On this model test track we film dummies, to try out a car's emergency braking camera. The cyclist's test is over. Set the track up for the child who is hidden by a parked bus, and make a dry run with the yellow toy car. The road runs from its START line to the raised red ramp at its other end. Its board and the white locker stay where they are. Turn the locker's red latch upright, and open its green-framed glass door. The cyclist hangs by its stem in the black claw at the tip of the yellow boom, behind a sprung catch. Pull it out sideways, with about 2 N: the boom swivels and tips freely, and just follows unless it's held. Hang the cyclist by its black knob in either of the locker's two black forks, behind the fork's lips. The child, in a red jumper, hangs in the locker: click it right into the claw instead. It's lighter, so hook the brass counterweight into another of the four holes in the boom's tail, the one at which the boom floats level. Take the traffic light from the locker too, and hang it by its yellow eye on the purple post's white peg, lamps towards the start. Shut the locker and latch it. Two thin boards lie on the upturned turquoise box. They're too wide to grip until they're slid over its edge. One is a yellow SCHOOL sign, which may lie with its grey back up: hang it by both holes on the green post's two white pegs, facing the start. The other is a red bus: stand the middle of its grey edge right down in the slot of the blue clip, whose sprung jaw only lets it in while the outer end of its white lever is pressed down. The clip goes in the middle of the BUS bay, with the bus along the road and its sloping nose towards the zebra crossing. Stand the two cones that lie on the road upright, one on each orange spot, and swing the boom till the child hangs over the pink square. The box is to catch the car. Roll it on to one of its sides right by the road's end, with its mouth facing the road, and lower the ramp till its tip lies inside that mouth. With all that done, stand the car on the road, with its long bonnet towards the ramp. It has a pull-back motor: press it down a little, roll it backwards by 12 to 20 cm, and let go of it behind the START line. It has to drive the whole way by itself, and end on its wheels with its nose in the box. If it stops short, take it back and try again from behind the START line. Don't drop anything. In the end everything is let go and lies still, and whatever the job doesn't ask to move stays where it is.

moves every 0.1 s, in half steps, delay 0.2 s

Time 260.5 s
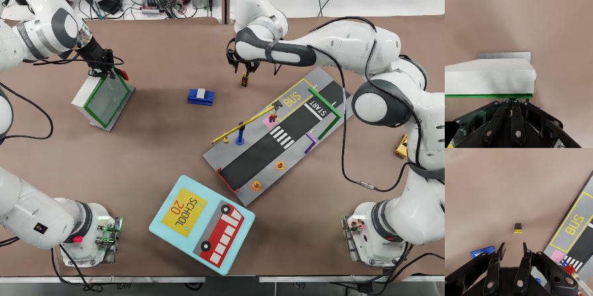C570 R519733417498600493592499461042e599638336 L393716404519598491539501592000e379596303

L487498507500494500500
L490498506
L490498506
L490498506
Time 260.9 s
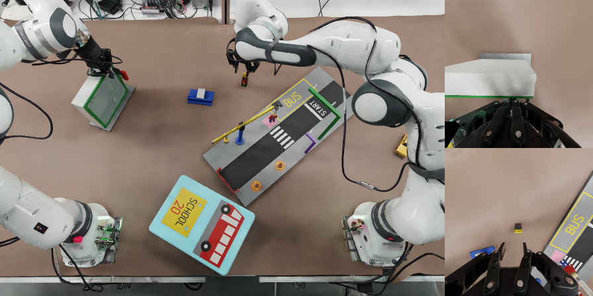C570 R519733417498600493592499461042e599638336 L392717404519598492537501593000e379596303

L490498506
L491498504
L491498504
L491498504
